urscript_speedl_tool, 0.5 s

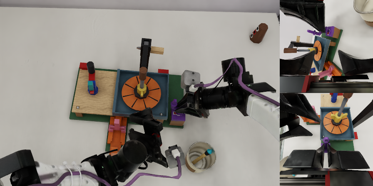R 145 763 332, -87 49 9, 11 0 99, 11. L 70 776 284, 63 32 71, 23 79 -56, 91. Camera 863, 4 90 44, 100 -4 0

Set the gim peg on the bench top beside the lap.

speedl(in_tool([-0.016, 0.000, 0.010, -0.01, -0.01, -0.02]), a=5) # right
rq_move(255) # right
speedl(in_tool([0.000, 0.001, 0.000, 0.00, 0.00, 0.00]), a=5) # left
rq_move(0) # left
